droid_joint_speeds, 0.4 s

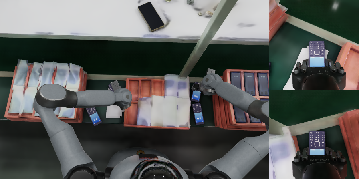R joints -154 -43 78 84 148 -25 38, 513 -341 16, 17 -4 -99, -25 -97 0, 54. L joints 162 54 -85 -102 -152 -23 -60, 483 177 23, 38 19 -91, 46 -89 0, 54. Camera 79 53 1328, 31 1 -95, 3 -100 0

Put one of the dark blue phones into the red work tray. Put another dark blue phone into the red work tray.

[0.19, 0.09, 0.01, 0.18, 0.10, -0.05, 0.17, 0.59, -0.12, -0.05, -0.02, -0.11, -0.04, 0.03, -0.09, 0.59]
